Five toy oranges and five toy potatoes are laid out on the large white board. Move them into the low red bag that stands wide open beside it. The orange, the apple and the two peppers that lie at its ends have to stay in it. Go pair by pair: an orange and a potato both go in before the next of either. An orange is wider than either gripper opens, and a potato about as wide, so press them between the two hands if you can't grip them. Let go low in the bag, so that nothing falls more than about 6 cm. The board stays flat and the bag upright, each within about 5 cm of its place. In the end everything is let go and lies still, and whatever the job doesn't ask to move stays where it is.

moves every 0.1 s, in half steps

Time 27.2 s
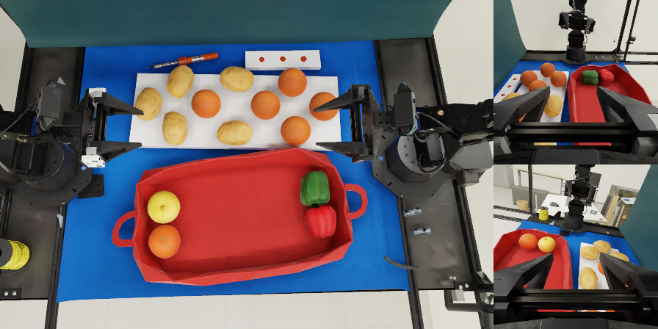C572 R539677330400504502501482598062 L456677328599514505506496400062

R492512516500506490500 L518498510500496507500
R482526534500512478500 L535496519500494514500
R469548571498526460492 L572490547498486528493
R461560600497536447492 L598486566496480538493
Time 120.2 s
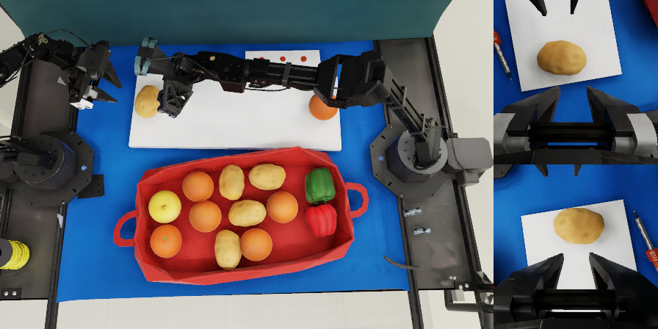C572 R452721369444582515521497598033 L424720369547588495485503401034

R489504512 L503510514
R491496506 L505504511
R492498504 L506504509
R492496504 L506502509
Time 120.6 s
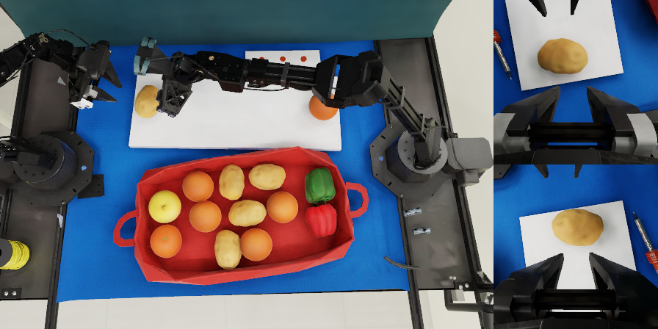C572 R451721369444581515521497598033 L424720369547588495485503401034

R494498505 L506502509
R498500503 L503502507
R499502504 L502500504
hold
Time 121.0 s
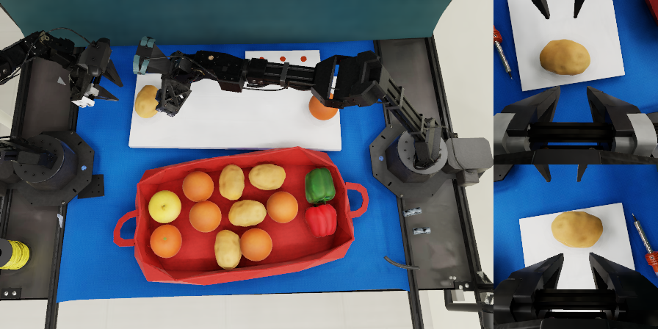C572 R451721370443581515521497598033 L425720370548588495486501401034

hold
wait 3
R494514501 L511516512
R488528504 L519532525
R491566503 L517564521
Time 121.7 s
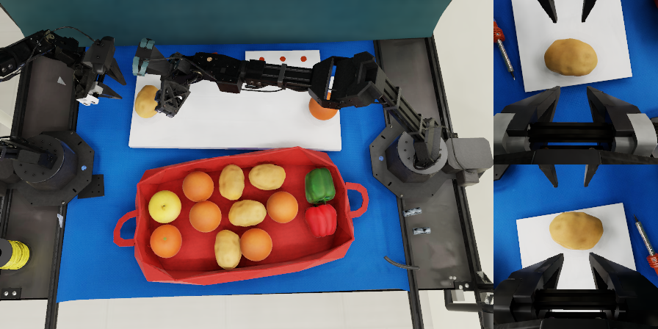C572 R450723370443581515521497598033 L426723373548588495488501401034

R496594502 L513590509
R502594501 L505590496
R506586499 L501580488
R507554497 L498548484
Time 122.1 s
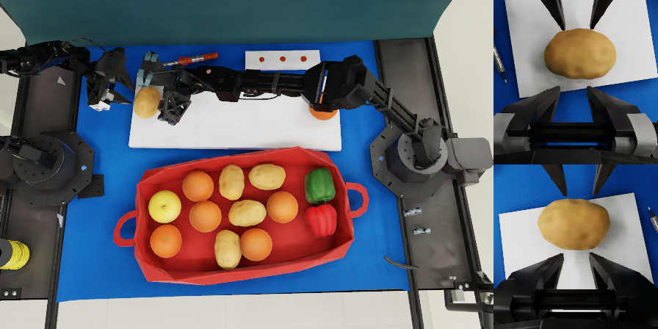C572 R448737371442580515521497598033 L427737376548587496487503401034

R507530497 L498524484
R507514497 L498510484
R507512497 L498506484
R507512497 L498506484
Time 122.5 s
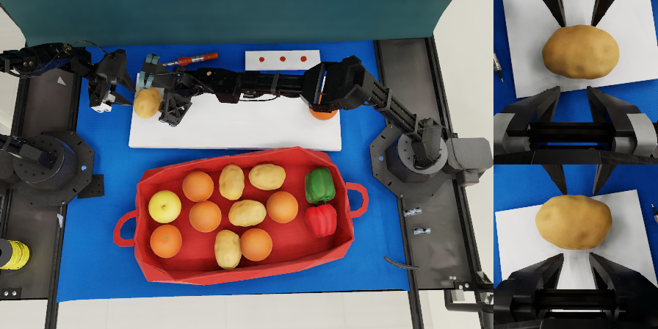C572 R448738371442580515521497598033 L427739376548587496488502401034

R507512497 L498506484
R493512500 L513504485
R477506501 L526502486
R471494504 L528500490
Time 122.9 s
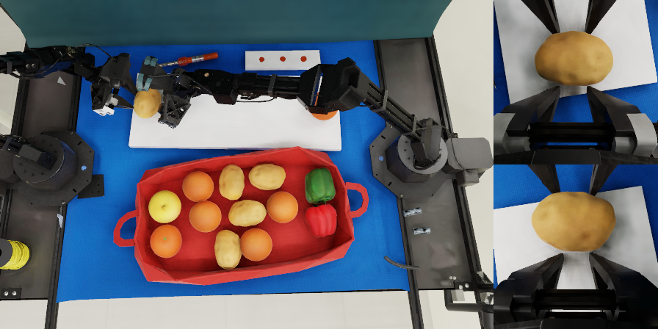C572 R447741371444582515521497598033 L430740373548588495486501401034

R473486504 L523500494
R483458503 L516484498
R486428500 L513468495
R487398501503502507500 L512442496
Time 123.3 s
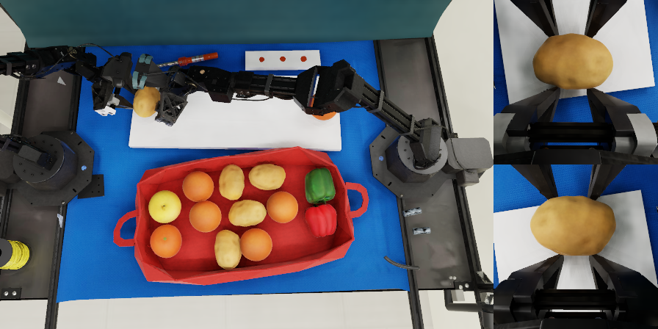C572 R447739371447584514521497598033 L430738373547588495489500401034

R488374499503502509500 L513422499502506497500
R486368500502502511500 L513426499502506497500
R486374500502500511500 L512436501504506498500
R485432497503500514500 L510464500
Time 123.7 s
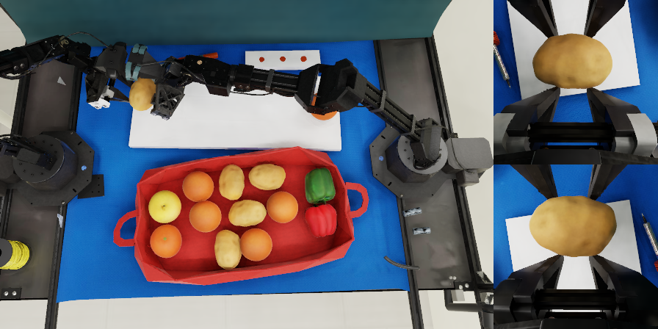C572 R447729371448584514521496598033 L430728373547588495488501401034

R486484500503502514500 L511486498
R487490501503502514500 L513494499
R488478499502500511500 L514492500
R488470499502500508500 L514492500
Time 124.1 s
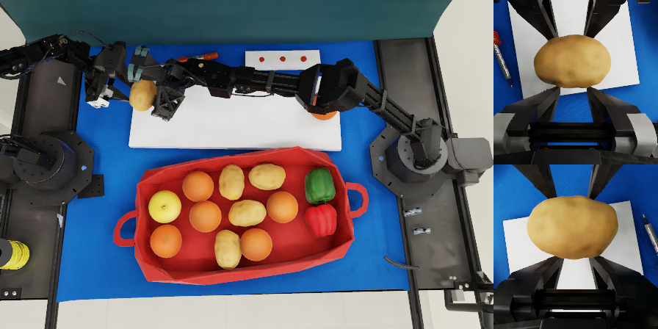C572 R446732372446583515521496598033 L430727373546588495487501401034

R491468499502500508500 L514492500
R491466499502500508500 L514492500
R491466499502500508500 L514492500
R491466499502500508500 L513494499
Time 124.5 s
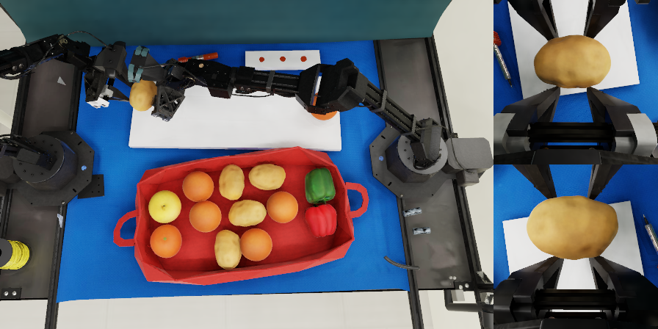C572 R446732372446583515521496598033 L430727373546588495487501401034

R491466499502500508500 L513494499
R491464499501500506500 L513492499
R491464499501500506500 L514494497
R491464499503500507500 L513494499
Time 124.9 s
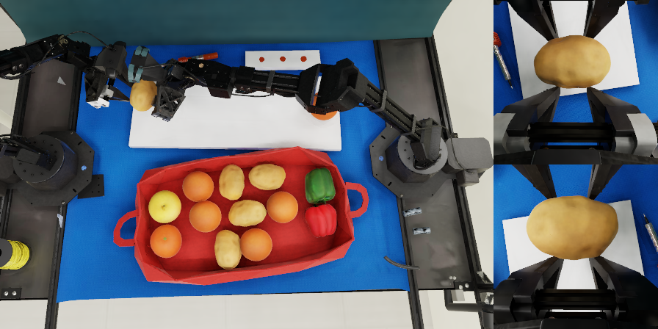C572 R446732372446583515521496598033 L430727373547588495487501401034

R488466499502500508500 L510494500
R489466498502500508500 L511494498
R489466498502500508500 L511494498
R489466498502500508500 L511494498
R489468498502500508500 L510494500
R489468498502500508500 L511494498
R489468498502500508500 L511494498
R489468498502500508500 L511494498
R491468499502500508500 L510494500
R491468499502500508500 L511494498
R491466499502500508500 L511494498
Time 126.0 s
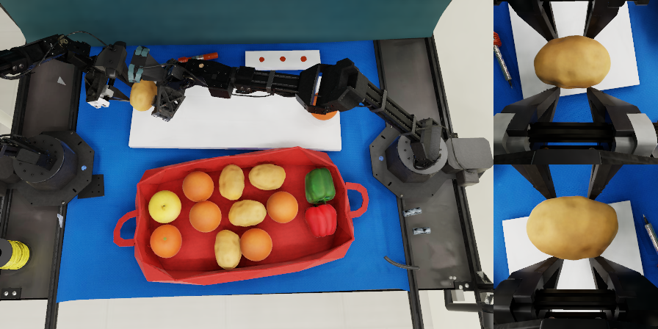C572 R446732372446583515521496598033 L430727373547588495487501401034

R491468499501500506500 L511494498
R491466499501500506500 L511494498
R489450498502500508500 L511484498
R489436498502500508500 L510472500
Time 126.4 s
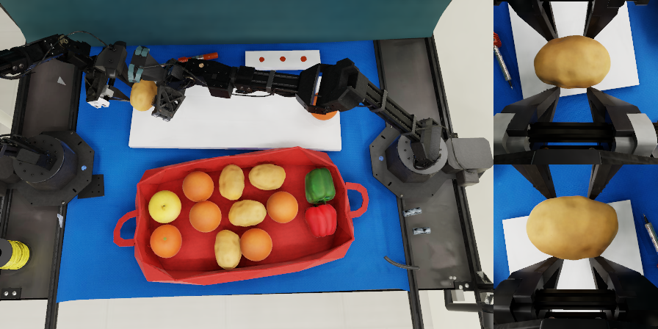C572 R447732372446583515521496598033 L430727373547588495487501401035

R491404496502500508500 L511446495
R492380494502500508500 L512426493
R505384460500490510500 L526426455498492499500
R518398423497482512500 L538434415496486499500
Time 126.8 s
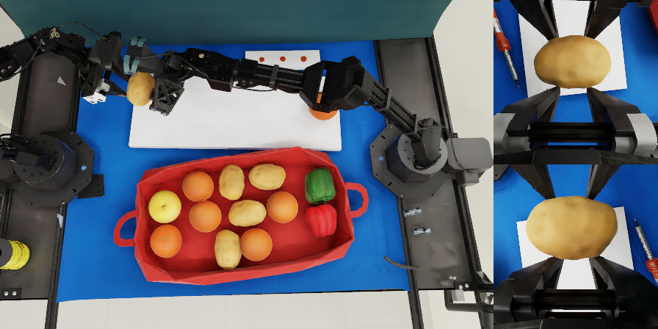C572 R448720369446583513518497598033 L432716370547588497493500400035

R531430390494476513500 L550460380496482499500
R533460373492472512500 L554486363494482501500
R536474369492472512500 L555498358494480501500
R537476371492472512500 L556500361496480499500
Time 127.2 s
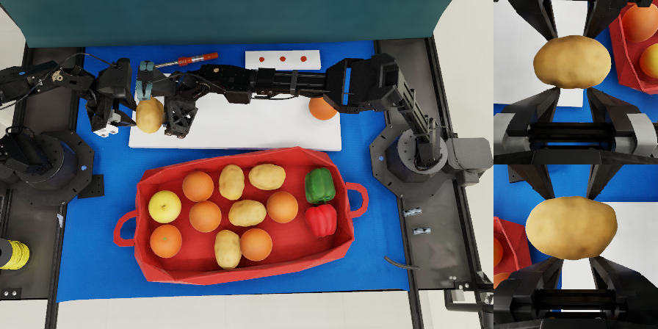C572 R456717348444583499500501600033 L441713346545589498509493401035

R537474375492474512500 L555498366498480499500
R538474381492474512500 L556494371501478498500
R538474381492474512500 L557494377502480497500
R543480384492474509500 L564488381503480495500
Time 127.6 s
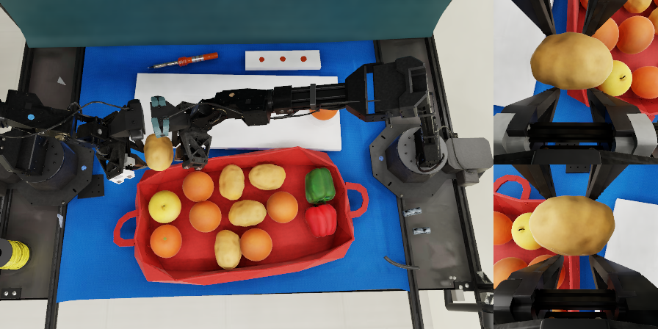C572 R464715326441579485482505598033 L448714320542591500527488405035

R544490385491474503500 L567484384503480495500
R547498382492474502500 L569482385504478493500
R545502383492474502500 L566482388504478493500
R546504386492474502500 L566480392502480494500
